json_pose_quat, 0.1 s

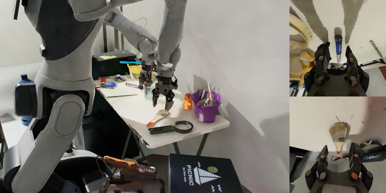R 308 -214 44, -16 -9 -98, 51 -86 0, 66. L 390 116 19, -8 15 -99, -89 -46 0, 45. Camera -223 -1046 536, 43 81 -41, 88 -47 0
{"right": {"position": [0.308, -0.214, 0.044], "rotation": [0.025, 0.960, 0.263, -0.090], "gripper": 0.066}, "left": {"position": [0.390, 0.116, 0.019], "rotation": [0.044, -0.851, 0.518, 0.072], "gripper": 0.045}}

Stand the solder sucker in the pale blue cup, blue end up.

{"right": {"rotation": [0.024, 0.961, 0.262, -0.091], "gripper": 0.068}, "left": {"position": [0.388, 0.117, 0.011], "rotation": [0.045, -0.851, 0.519, 0.073], "gripper": 0.043}}
